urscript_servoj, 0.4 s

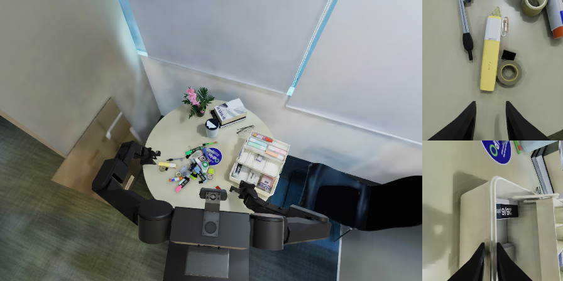R joints -16 50 76 -112 15 -16 43, 312 -165 80, 76 25 -60, 65 -26 71, 13. L joints 41 -52 -51 62 1 -73 1, 407 374 67, 3 -42 -91, -100 -7 -1, 31. Camera -102 0 1388, 46 3 -89, 8 -100 1
servoj([-0.2799, 0.8739, 1.3250, -1.9517, 0.2573, -0.2721, 0.7535]) # right
rq_move(222) # right
servoj([0.7104, -0.9034, -0.8882, 1.0764, 0.0149, -1.2686, 0.0251]) # left
rq_move(176) # left

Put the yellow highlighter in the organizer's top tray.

rq_move(223) # right
servoj([0.7196, -0.8912, -0.9044, 1.0619, -0.0416, -1.2660, 0.0822]) # left
